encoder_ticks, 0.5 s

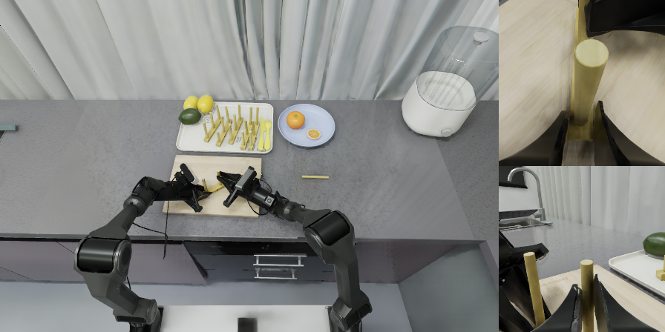R joints 32 116 -62 -32 -57 23, 394 76 89, 52 86 1, 86 -52 -2, 8. L joints -4 94 -57 -62 44 95, 365 135 34, 37 -59 -71, -85 -53 0, 18. Camera -137 -38 942, 56 2 -83, 0 -100 -3
2417,3371,1342,1688,1403,2310,8,1998,3118,1403,1344,2544,3124,18

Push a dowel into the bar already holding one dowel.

2422,3366,1345,1701,1421,2289,0,1993,3120,1404,1345,2551,3135,0
